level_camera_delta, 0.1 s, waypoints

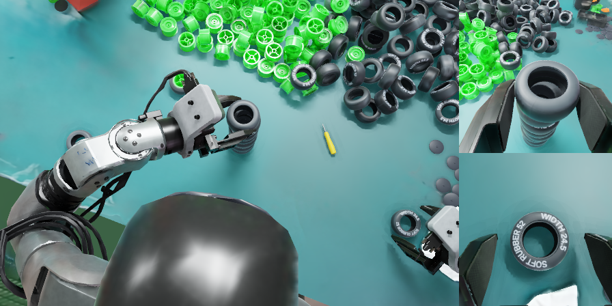R 327 697 19, -43 76 49, 75 1 66, 71. L 19 545 172, 87 37 34, 37 -2 -93, 47. Camera 722, 0 98 21, 100 0 0

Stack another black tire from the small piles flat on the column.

R496514500499500499501 L502510502501501500490
